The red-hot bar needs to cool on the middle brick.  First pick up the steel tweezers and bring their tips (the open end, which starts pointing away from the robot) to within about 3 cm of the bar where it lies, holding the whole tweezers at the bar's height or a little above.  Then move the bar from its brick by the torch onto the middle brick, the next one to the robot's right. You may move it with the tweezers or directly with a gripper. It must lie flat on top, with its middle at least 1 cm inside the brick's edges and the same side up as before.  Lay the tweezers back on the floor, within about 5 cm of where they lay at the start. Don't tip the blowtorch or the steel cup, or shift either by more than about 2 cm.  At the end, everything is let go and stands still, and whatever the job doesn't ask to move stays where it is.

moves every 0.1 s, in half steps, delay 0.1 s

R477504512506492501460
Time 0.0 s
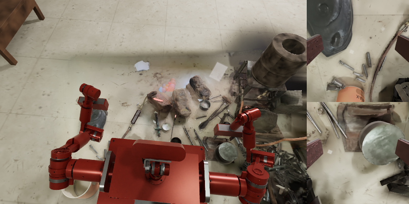C560 R617777341502600498600497491094e641748305 L416773382502600502599498490094e408747339

R454508524512484503460
R433512534516478505460
R419514539520474504463e481506512
R413514542520474504475e483504512
R415514542520472504491
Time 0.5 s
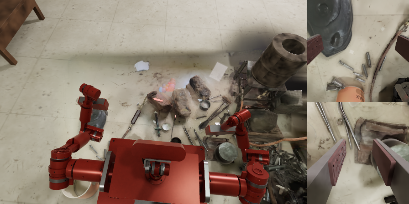C560 R600780349498599513599501510027e636750306 L416773382502600502599498490094e408747339

R415514542520472504500
R415514540520474504500
R423522537521474506500
R431530534521472506500
R452548522512484503500
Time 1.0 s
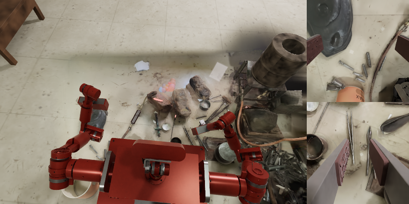C560 R579786360488594530594500535025e631753306 L416773382502600502599498490094e408747339

R471564513
R486564503
R496556500
R500530500
R500508500
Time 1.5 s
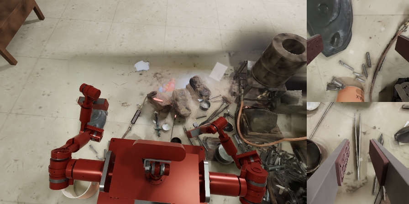C560 R575800361487594531593501537025e630758299 L416773382502600502599498490094e408747339

hold
hold
R500526500
R500554500
R502574498500498500500
R500580498
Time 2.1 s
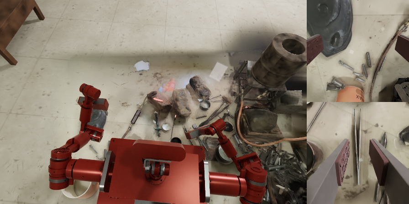C560 R575809362487594532593500537025e631759295 L416773382502600502599498490094e408747339

R500578496
R500574496
R500552498
R500530498
R498520500
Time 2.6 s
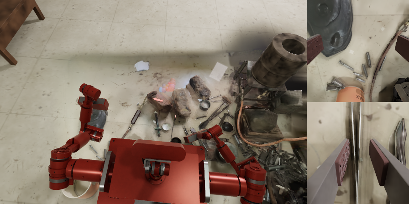C560 R575824361487594532593500537025e631762288 L416773382502600502599498490094e408747339

R498520500
R500512500
hold
hold
hold
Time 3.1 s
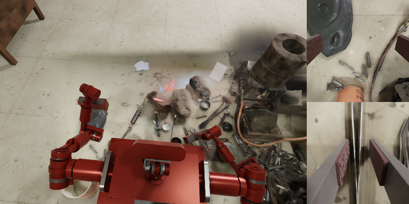C560 R575827362487594532593500537025e631762288 L416773382502600502599498490094e408747339

R500500500500498500475
R500500500500498500475
R500500500500500500491
hold
hold
